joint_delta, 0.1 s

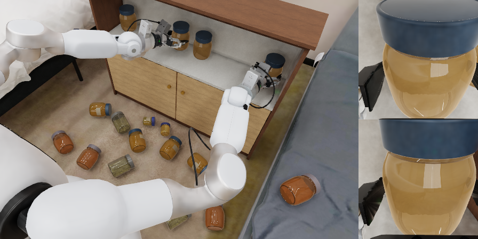R joints 1 58 -35 48 70 2 24, 894 -368 499, 97 -19 -15, -19 -98 0, 86. L joints -22 -69 75 -52 -98 -2 -11, 885 70 502, 90 -32 -29, -33 -94 0, 86. Camera 6 -415 1171, 53 29 -80, 51 -86 3

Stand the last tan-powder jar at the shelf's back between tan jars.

R507518498464495510485480 L508479498538499497516480
